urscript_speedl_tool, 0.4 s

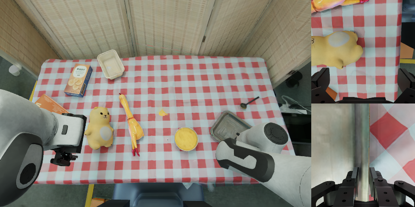R 347 822 106, 0 100 0, -66 0 -75, 14. L -265 545 91, 0 100 1, -2 1 -100, 85. Camera 864, -2 92 38, 100 2 0

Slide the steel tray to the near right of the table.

speedl(in_tool([0.024, 0.003, 0.009, 0.00, 0.00, 0.07]), a=5) # right
rq_move(255) # right
speedl(in_tool([0.000, 0.000, 0.000, 0.00, 0.00, 0.00]), a=5) # left
rq_move(0) # left
